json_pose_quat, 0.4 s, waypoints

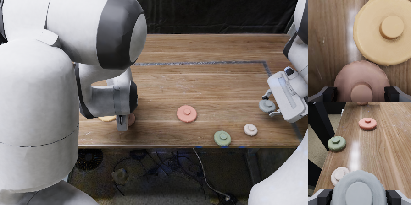R 411 -398 105, 0 57 -82, 100 0 0, 62. L 423 164 30, -2 1 -100, 100 0 -2, 58. Camera -98 54 781, 62 -1 -79, -2 -100 0
{"right": {"position": [0.411, -0.398, 0.105], "rotation": [0.211, -0.674, -0.675, -0.212], "gripper": 0.062}, "left": {"position": [0.423, 0.164, 0.030], "rotation": [0.010, -0.707, -0.707, 0.004], "gripper": 0.058}}

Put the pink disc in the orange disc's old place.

{"right": {"gripper": 0.020}, "left": {"position": [0.424, 0.163, 0.030], "rotation": [-0.003, -0.707, -0.707, 0.002]}}
